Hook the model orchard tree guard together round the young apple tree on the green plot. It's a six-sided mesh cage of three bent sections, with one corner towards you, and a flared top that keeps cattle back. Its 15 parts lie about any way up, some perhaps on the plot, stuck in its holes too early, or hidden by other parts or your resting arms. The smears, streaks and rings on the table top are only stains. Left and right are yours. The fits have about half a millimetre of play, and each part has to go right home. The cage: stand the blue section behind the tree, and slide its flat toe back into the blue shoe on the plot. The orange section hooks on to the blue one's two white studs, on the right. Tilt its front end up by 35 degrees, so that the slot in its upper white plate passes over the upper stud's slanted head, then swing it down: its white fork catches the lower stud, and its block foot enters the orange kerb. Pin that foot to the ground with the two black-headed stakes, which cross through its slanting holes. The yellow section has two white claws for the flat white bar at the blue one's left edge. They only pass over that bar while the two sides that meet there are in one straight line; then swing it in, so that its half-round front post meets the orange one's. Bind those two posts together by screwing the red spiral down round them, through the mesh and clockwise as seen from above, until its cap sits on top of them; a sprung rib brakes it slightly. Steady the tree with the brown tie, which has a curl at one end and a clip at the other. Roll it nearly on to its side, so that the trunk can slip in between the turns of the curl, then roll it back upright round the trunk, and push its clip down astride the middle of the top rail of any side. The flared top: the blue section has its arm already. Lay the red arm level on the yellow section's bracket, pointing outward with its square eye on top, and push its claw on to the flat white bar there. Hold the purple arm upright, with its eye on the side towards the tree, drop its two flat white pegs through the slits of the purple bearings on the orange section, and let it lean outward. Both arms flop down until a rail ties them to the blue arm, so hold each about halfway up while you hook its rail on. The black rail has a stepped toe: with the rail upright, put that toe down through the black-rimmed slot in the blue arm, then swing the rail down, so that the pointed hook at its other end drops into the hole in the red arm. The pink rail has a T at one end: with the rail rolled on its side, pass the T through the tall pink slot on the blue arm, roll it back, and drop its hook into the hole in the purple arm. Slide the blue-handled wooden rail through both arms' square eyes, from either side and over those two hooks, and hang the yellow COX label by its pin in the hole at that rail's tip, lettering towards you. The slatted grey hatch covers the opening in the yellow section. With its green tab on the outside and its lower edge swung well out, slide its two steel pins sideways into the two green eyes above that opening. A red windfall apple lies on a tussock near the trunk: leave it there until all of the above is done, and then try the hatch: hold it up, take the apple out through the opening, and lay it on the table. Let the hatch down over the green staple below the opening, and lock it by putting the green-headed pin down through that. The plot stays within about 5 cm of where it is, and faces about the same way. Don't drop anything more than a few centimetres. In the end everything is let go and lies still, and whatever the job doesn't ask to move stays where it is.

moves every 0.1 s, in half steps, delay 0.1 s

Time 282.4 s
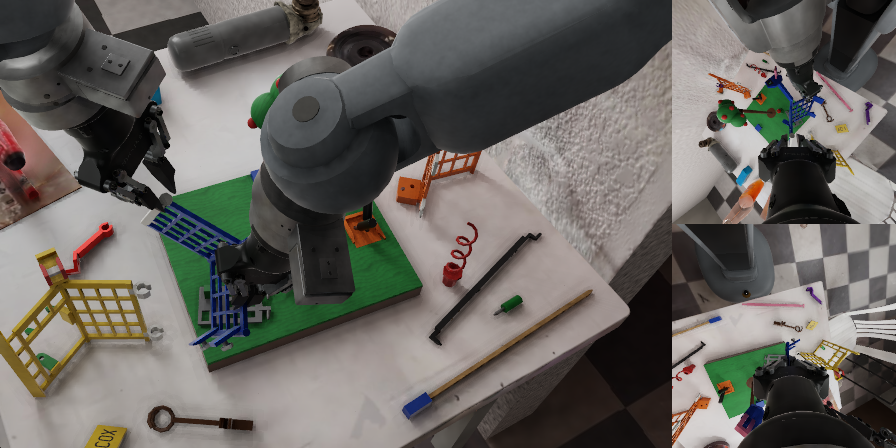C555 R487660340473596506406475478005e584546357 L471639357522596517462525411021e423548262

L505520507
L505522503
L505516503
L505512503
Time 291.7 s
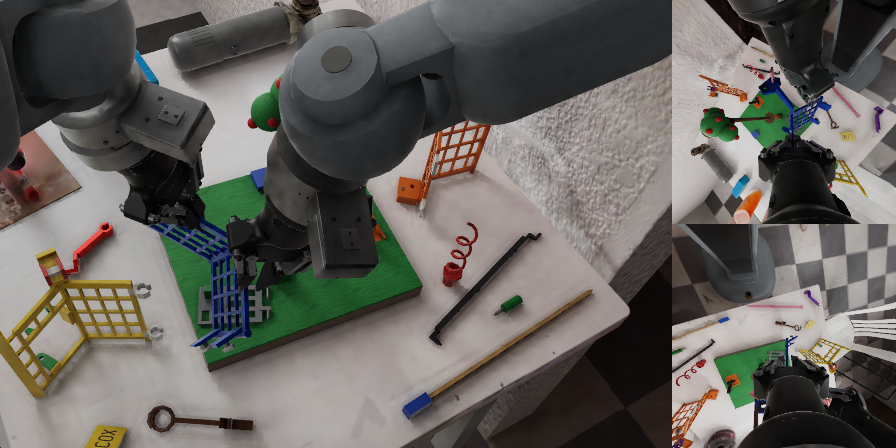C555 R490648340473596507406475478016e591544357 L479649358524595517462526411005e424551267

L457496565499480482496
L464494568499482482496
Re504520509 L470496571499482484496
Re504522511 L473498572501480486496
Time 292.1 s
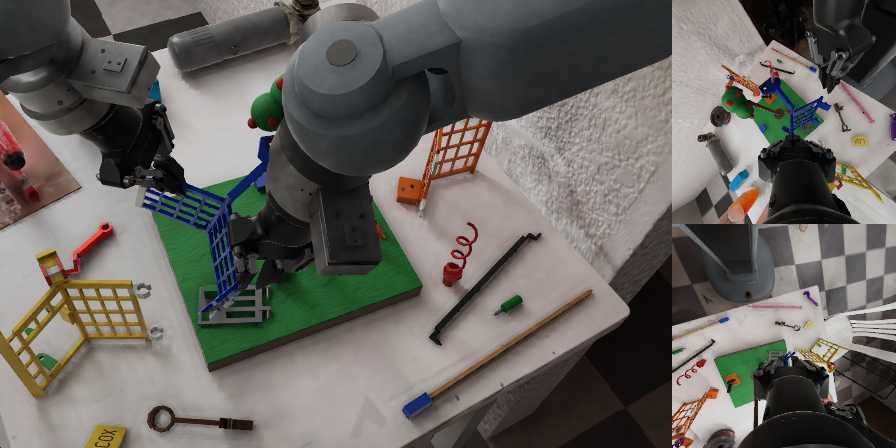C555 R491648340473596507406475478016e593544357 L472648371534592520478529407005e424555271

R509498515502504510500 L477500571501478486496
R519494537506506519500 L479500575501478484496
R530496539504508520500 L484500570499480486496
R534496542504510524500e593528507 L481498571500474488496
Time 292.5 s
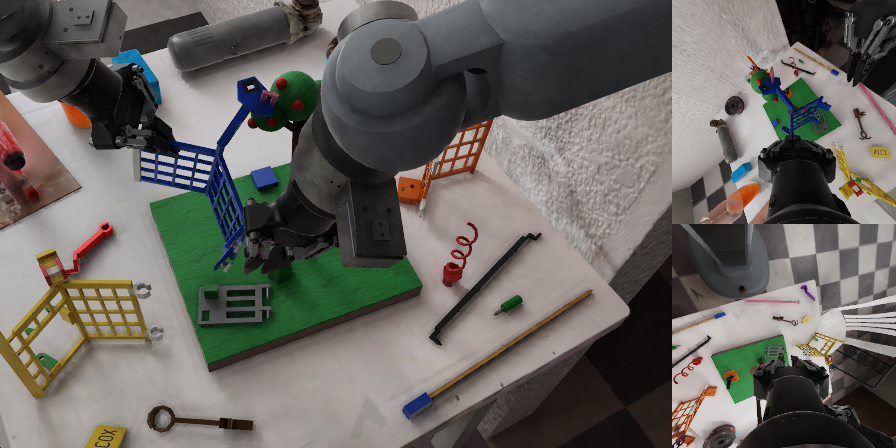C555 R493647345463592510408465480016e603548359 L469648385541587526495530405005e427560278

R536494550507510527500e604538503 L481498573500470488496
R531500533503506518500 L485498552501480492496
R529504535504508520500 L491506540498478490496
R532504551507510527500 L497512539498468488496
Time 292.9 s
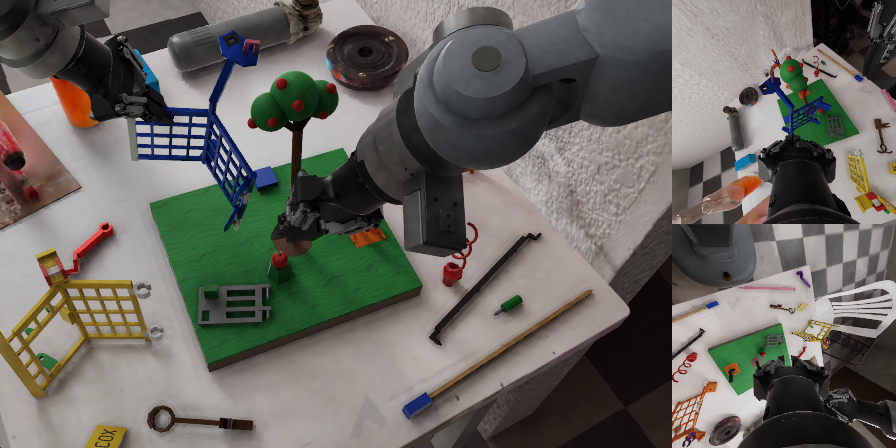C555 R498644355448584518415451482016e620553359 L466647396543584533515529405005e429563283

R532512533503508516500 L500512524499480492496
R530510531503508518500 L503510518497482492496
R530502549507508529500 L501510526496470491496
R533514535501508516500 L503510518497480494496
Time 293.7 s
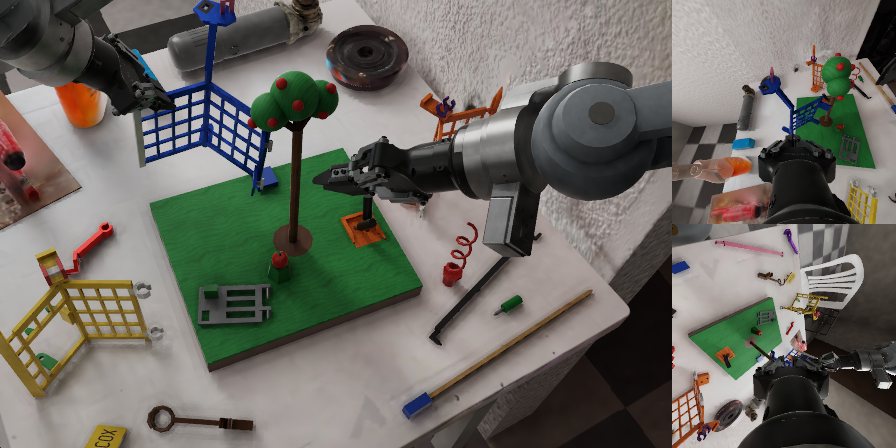C555 R509645373426560532434426486016e649569350 L465652405539582543551520416005e429568284

R530510549507510527500 L516514509494472491496
R534524539501510516500 L516512501495482493496
R529520537503508516500 L536518485495484495496
R527512546506508523500 L555522478495474493496
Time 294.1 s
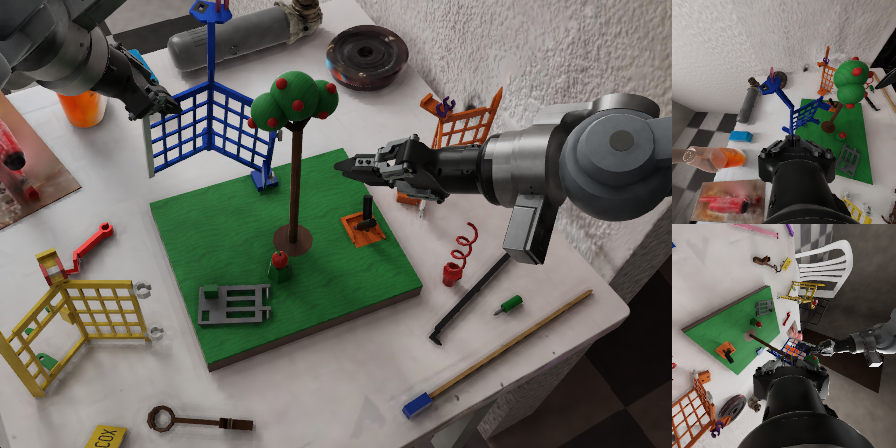C555 R513646379420548536445418485016e655575346 L466654406535581547565516425005e428570284

R535524544503510516500 L562526472492482491496
R532522541505510515500 L564524470492486491496e499492496
R529514546506510521500e519538482 L558522473495480493496e499486496
R533524545504510520500e516538485 L559524467493482495496
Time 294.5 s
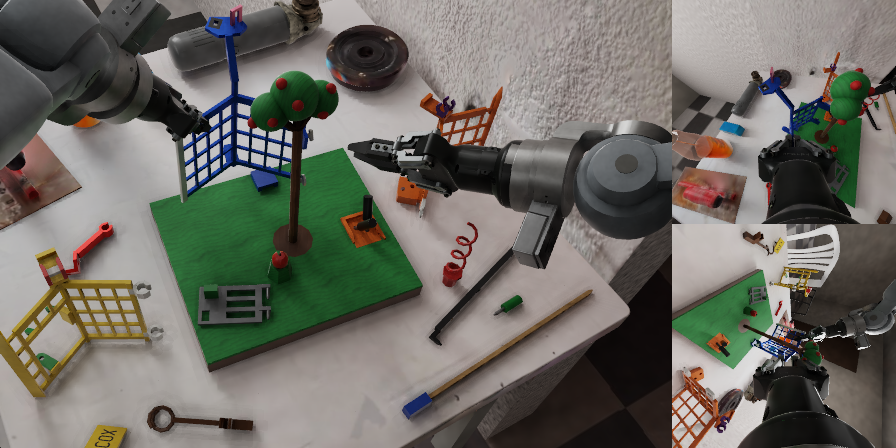C555 R519648388416534543456411485016e659580343 L477659402532581549577508436005e427571282

R531522547506508519500 L562528464493482493496
R529524546506508519500 L560524471493482493496
R530526543505510515500 L558522471493486493496e508486511
R520520529502506510500 L543512482497490494496e513468514
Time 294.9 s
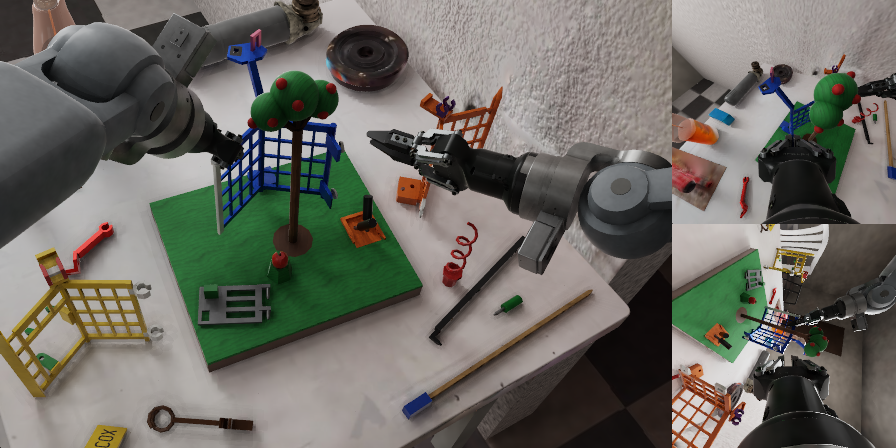C555 R524652397415520549469406483016e660586342 L489664396530582549586499449005e427572281

R515516524502504510500 L519504490
R515512524504504511500 L505502495
R515516524504504509500 L504500499e512466512
R512514520501504506500 L504498501e517456513
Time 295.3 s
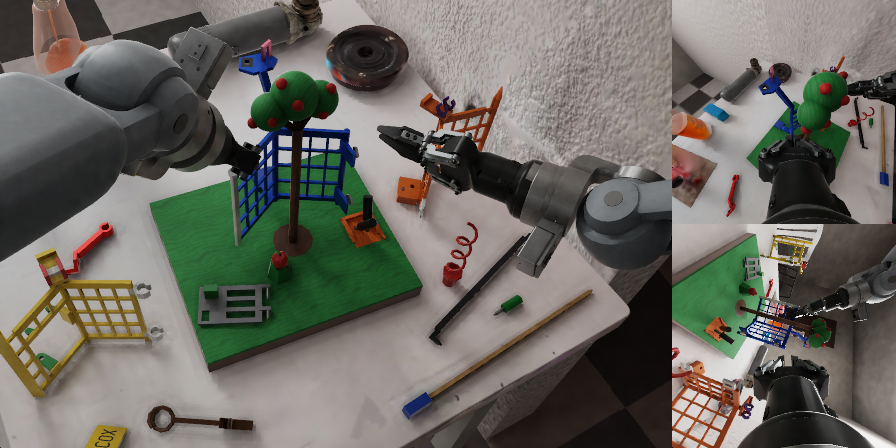C555 R527653400415512551475405482016e660590342 L490665395529582549587499450005e428568283

R509510517501504506500e499520496 L504496499
R506506511501502506500e501520496 L504500497
R506508511501502504500 L506500499e514474510
R506508511503502504500 L504500499e517466513
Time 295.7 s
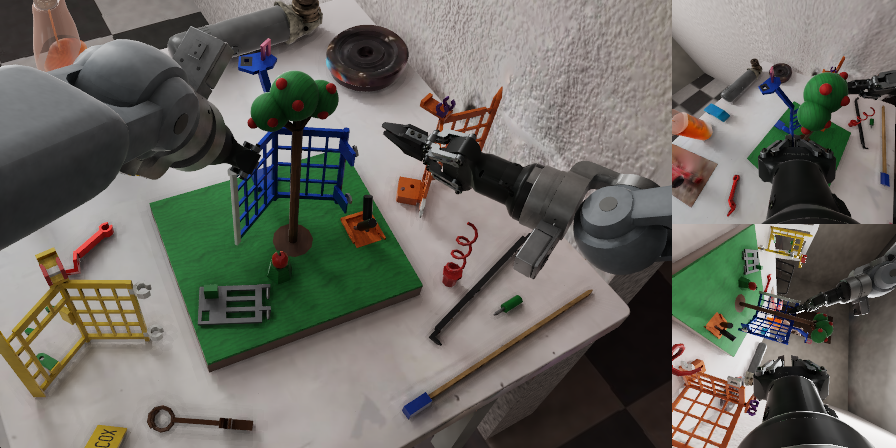C555 R528655403415509553478404482016e659593342 L490665395529582549587499450005e430563284

R506508511503502506500
R506508509
R505506505 L506498499
L506498501e509484506
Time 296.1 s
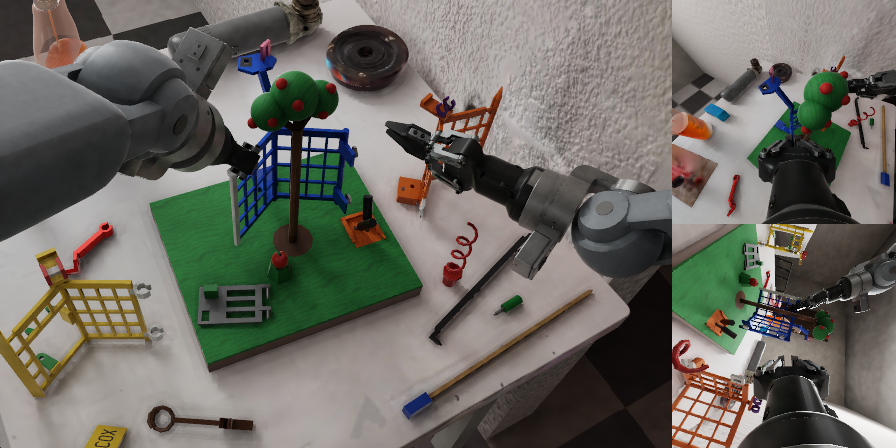C555 R529655404416506553481404481016e659594342 L490665395529582549586499450005e431559285

L504498499e509486506
hold
hold
hold
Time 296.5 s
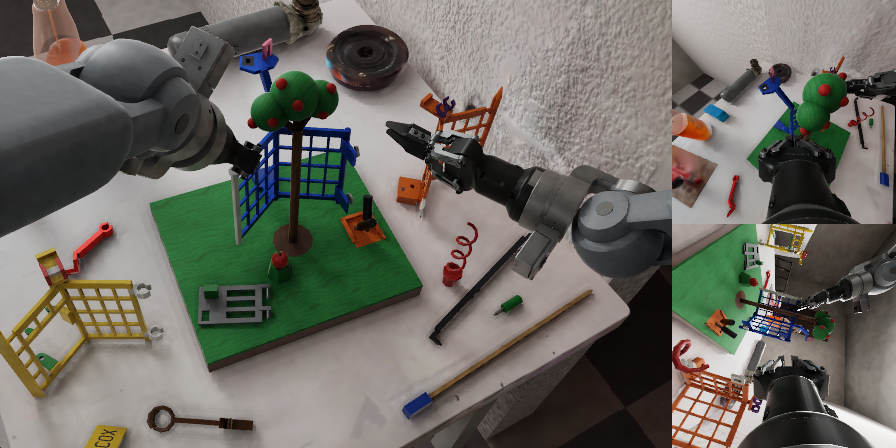C555 R529656404416506553481404481016e659594342 L490664395529582549586499449005e432558286

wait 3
L500514498
L500526498498500498496
L499530496
L498522500e513494514
L499518504e515488516
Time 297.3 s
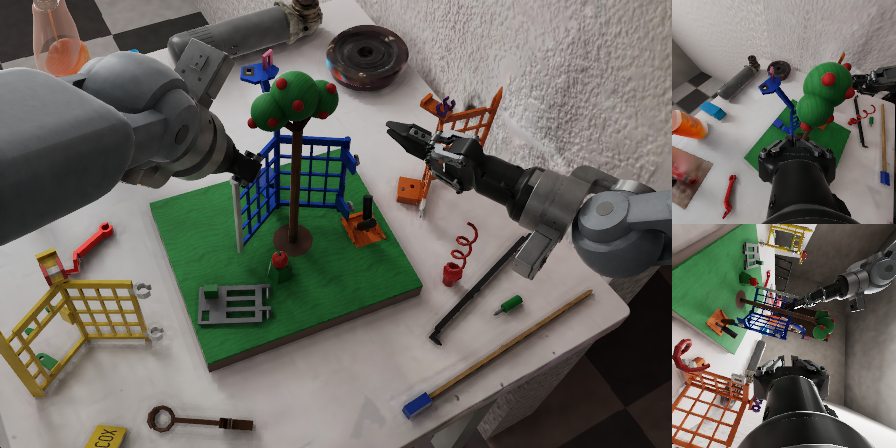C555 R529656404416506553481404481016e659594342 L490669394530582548586498449005e433559287

L496512503
L495508507500504502496
L498508509500508500496
L495508507
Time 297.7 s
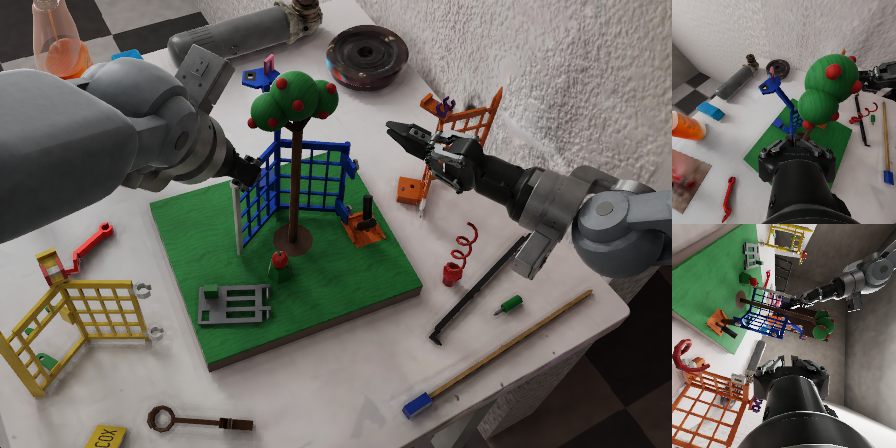C555 R529656404416506553481404481016e659594342 L491670395532582547584498446005e435558289

L492506510500504500496
L496504511500508502496e515492516
L494504513500510502496e517492517
L494502509
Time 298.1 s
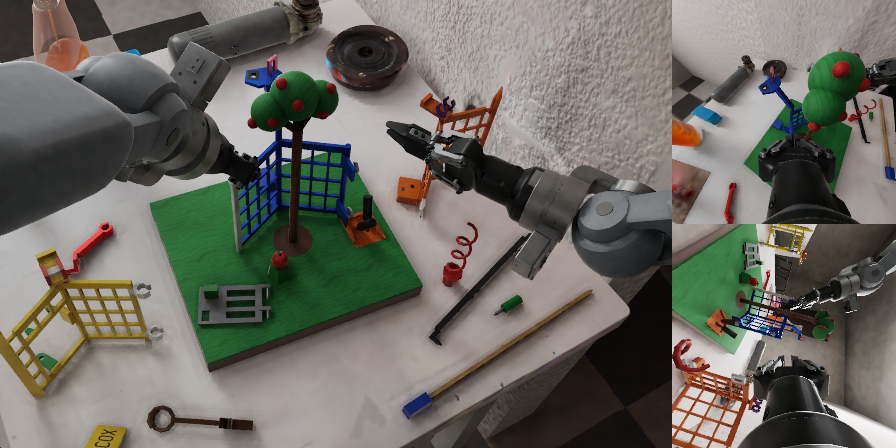C555 R529656404416506553481404481016e659594342 L490671397534583545581499441005e437558291

L493502507
hold
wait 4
L498502502
L497502505
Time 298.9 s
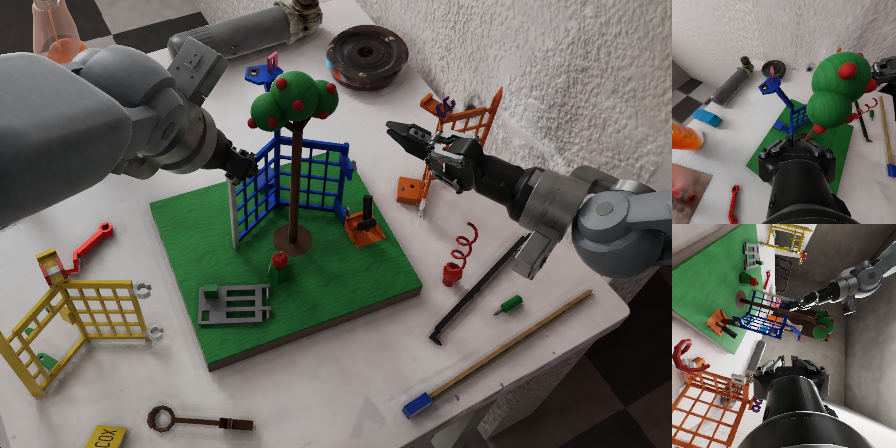C555 R529656404416506553481404481016e659594342 L489671398534583545581499441005e437558292

L495502507
L494502509
L494502509
L494502509
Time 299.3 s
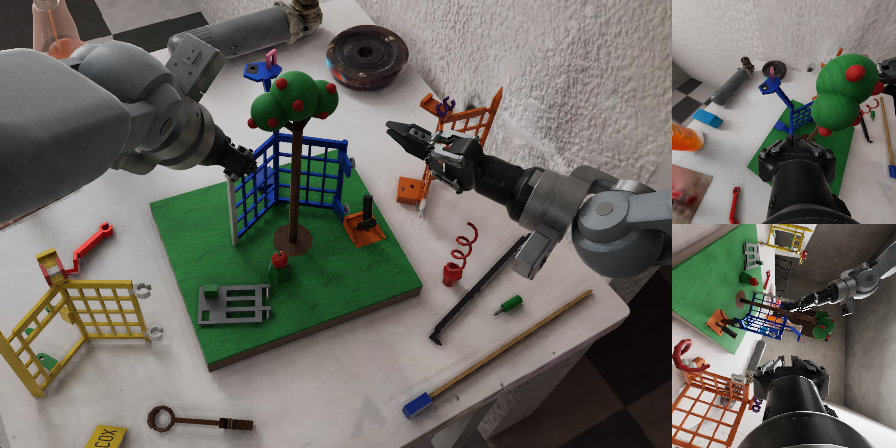C555 R529656404416506553481404481016e659594342 L489671399534583545581498441005e438558293

L500500500
L500500500500500500496
L498500498
hold
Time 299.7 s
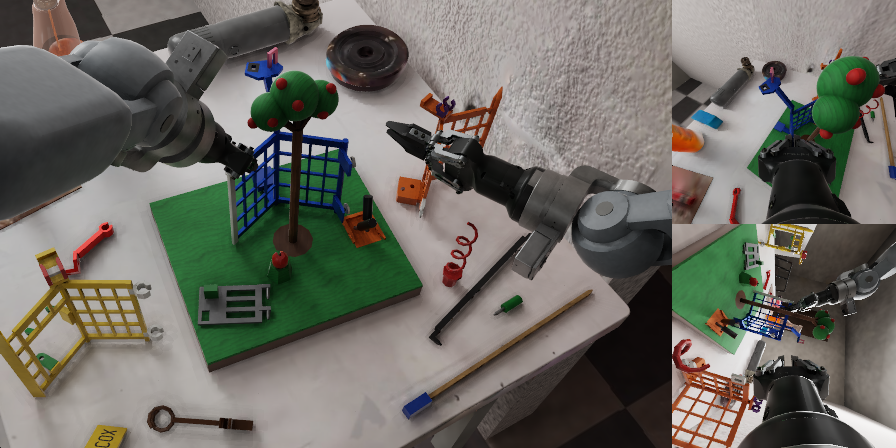C555 R529656404416506553481404481016e659594342 L489671399535582545581498441005e438558293

hold
L495502497
L495504493500496502496
L493504495
L493502495
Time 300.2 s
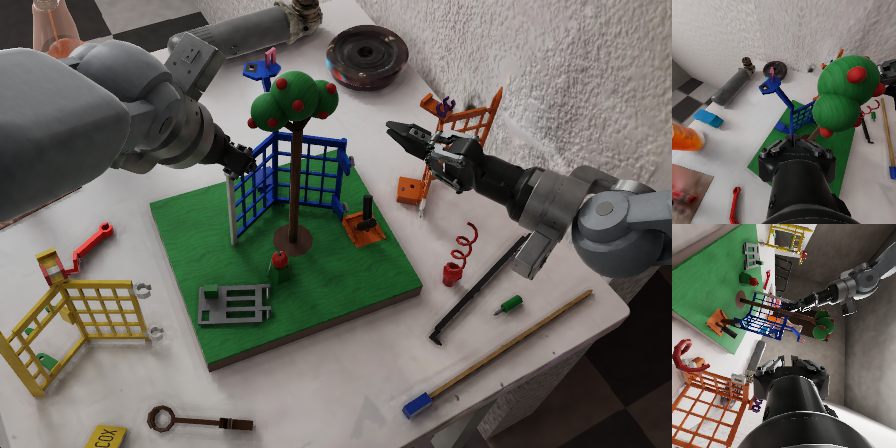C555 R529656404416506553481404481016e659594342 L489671399534582546581499442005e438558292

L493504497
L496506499
L496504501
L496502501
L496502501
L494500499
L494502501
L492502501e507492505
L494502501e507492505
L494502501
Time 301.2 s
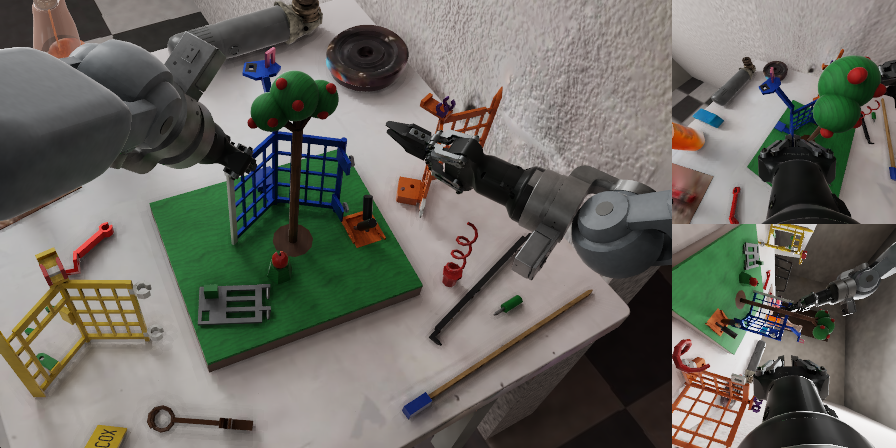C555 R529656404416506553481404481016e659594342 L489671399534582545581498442005e438557293

L494502499
L494504499
L494502499
L494502499
L494502499
L494502499
L494502499
L494502499
L494502501
L494502501
L496502501
L494502501
L494502501
L496502501
L494502501
L494502501
L496502501
L494502501
L494502501
L496502501
L496502501
L494502501
L494502501
L494502501
L492502503
L492502503
L494502503
L494502503
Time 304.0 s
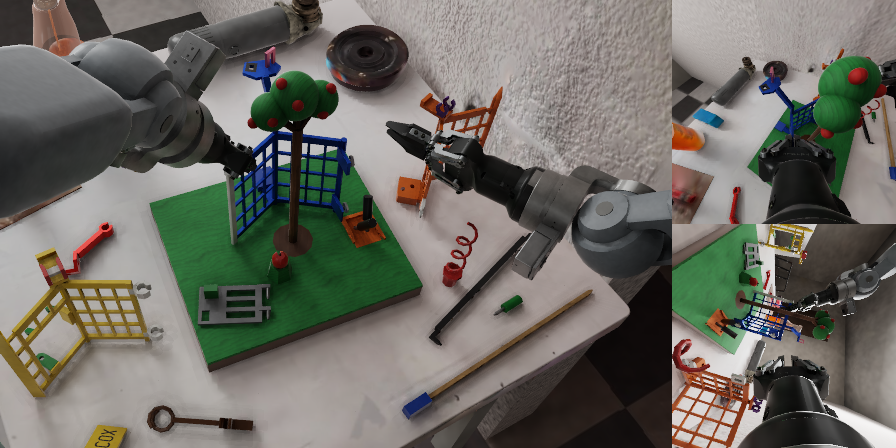C555 R529656404416506553481404481016e659594342 L489671399534583545581499442005e439557293

L494502503
L494502503
L494502503
L494502501
L494502501
L493502505
L490502510
L490502512
L492502512
L494502511
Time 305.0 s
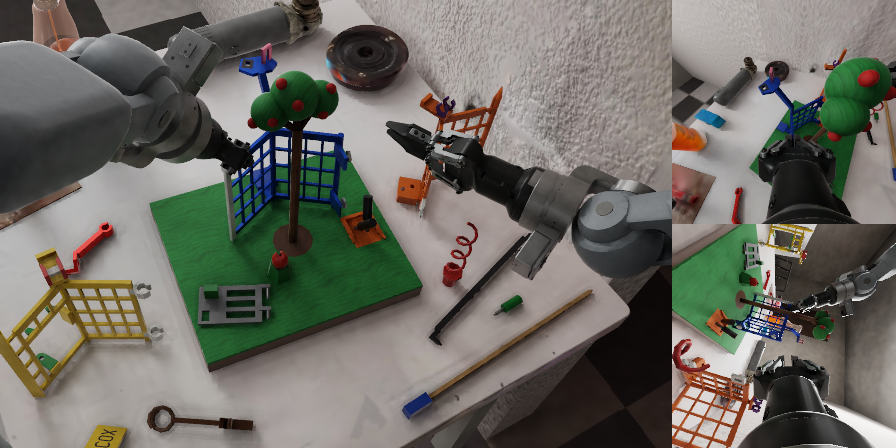C555 R529656404416506553481404481016e659594342 L487671402533583546582499442005e440558294

L496500509
L496500509
L494500509
L494500509
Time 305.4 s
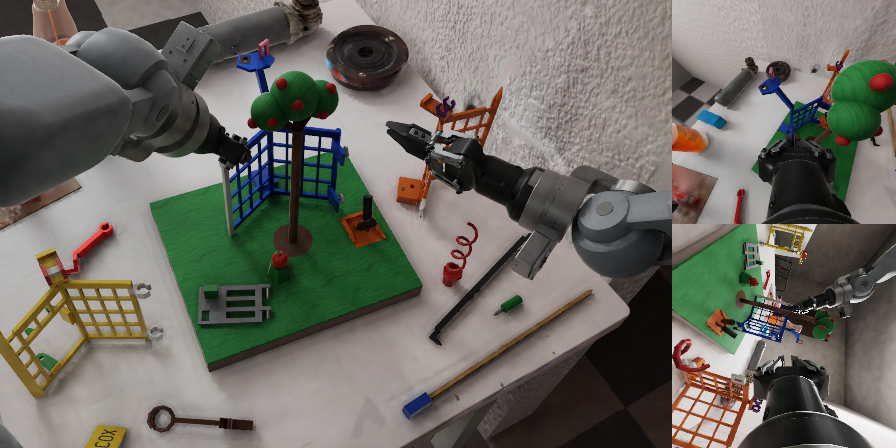C555 R529656404416506553481404481016e659594342 L487671403533583545582499442005e440558295

L497500507
L497500507
L500500500
hold
hold
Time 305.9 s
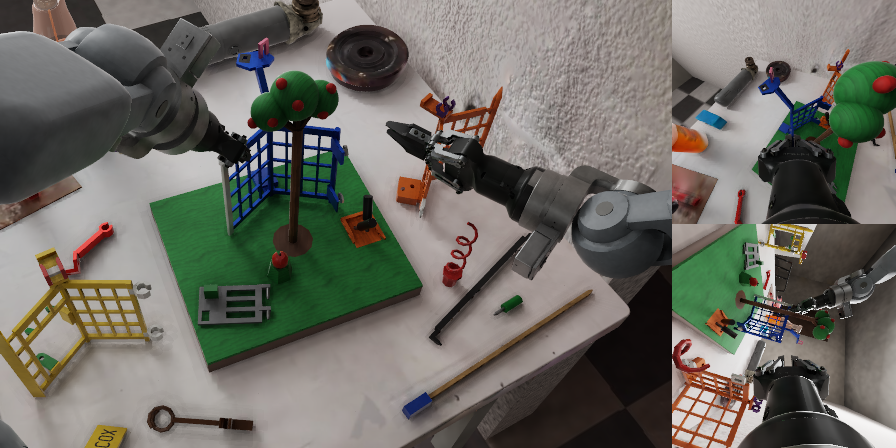C555 R529656404416506553481404481016e659594342 L487671403533583545582499442005e441558295

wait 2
L500500500
L502498500
L500498500
L498498498
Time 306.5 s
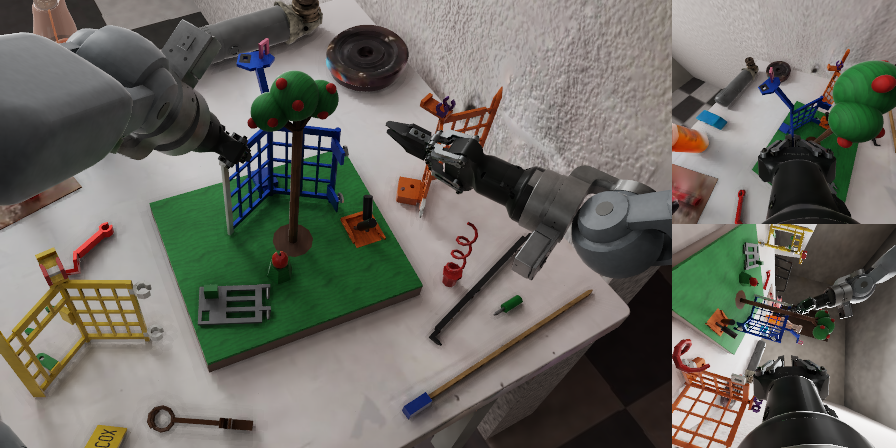C555 R529656404416506553481404481016e659594342 L487671403533583545582499442005e441558295

L500500500
L500502502
L502500502
L503498504
L502496502
L500496502
L499498504
L497498507
L499498506
L499498504
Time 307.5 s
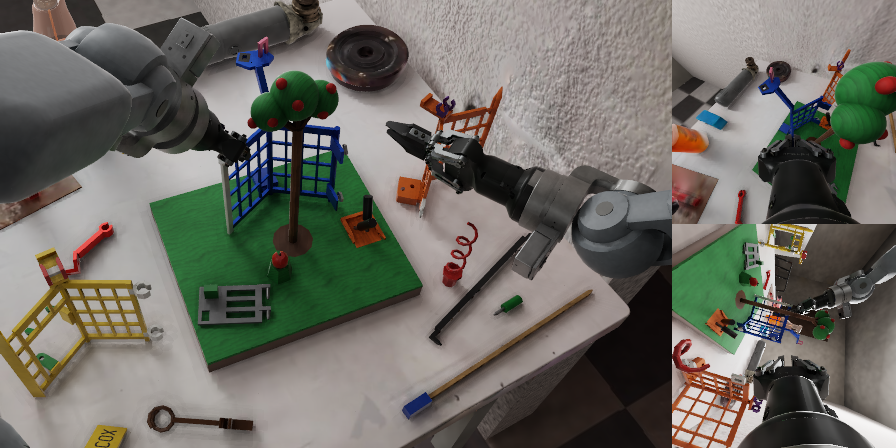C555 R529656404416506553481404481016e659594342 L487671404533583545582498442005e441558296

L499498504
L499498504
L499498504
L499498504
L499498504
L499498504
L499500504
L500500502
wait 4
L501496504
L501494504
L501494504
L501494504
L501494504
L501494504
L501494504
L501494504
L501494504
L501494504
R500516490501504486513 L501496504
R501532482505508473513 L502498502
R496532468504508469509
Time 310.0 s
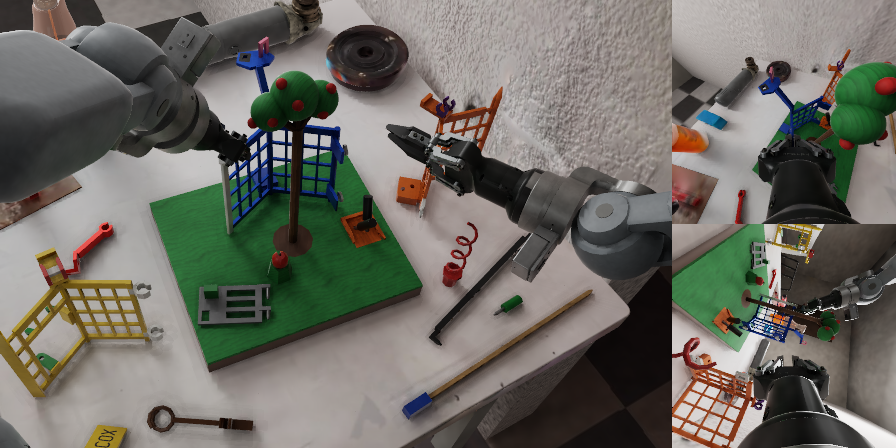C555 R530659404419514557470407480026e658593342 L487671404533583545582499442005e441558296

R494536469504508469500
R492532467506506468500e489506508
R494536467506506468500e487512508
R496534468505510471500
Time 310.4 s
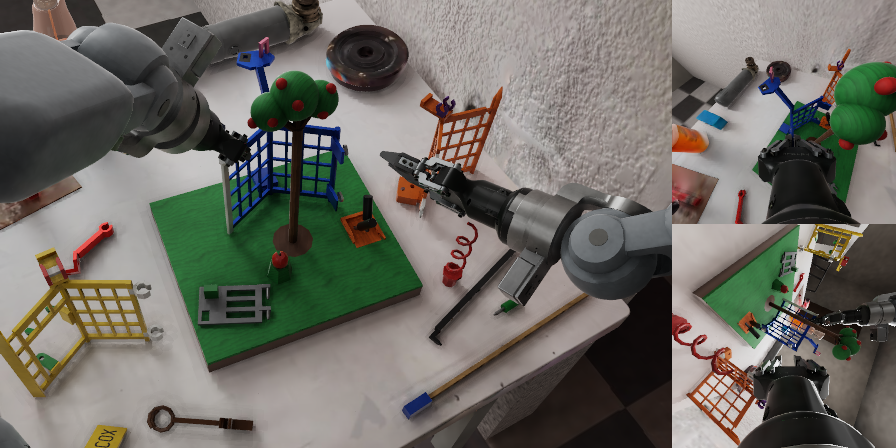C555 R530667399428530563447418478028e656593344 L487671404533583545582499442005e441558296

R494536467504508469500 Le509492504
R491536465504506469500 Le509492506
R494536469503508471500
R494538467502510469500
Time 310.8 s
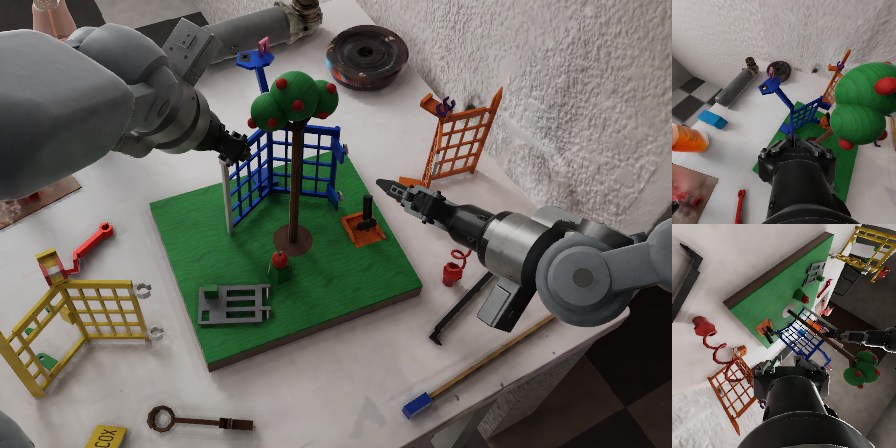C555 R530676394442543569427434480028e651599346 L487671404533583545582499443005e442557296

R494536469504508469500
R492534469503506473500e454544515
R495530474504506477500e461544507
R496526478503506481500
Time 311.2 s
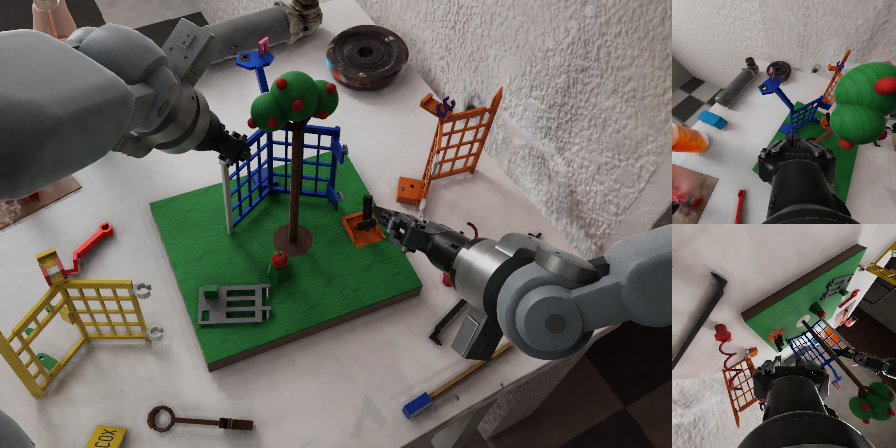C555 R530682389456551574414452482028e644607349 L487671404533583545582499442005e442557296

R496516489500502490500
R496512491500502490500e494534489
R503514493502504487500e497544482
R498516488501502492500
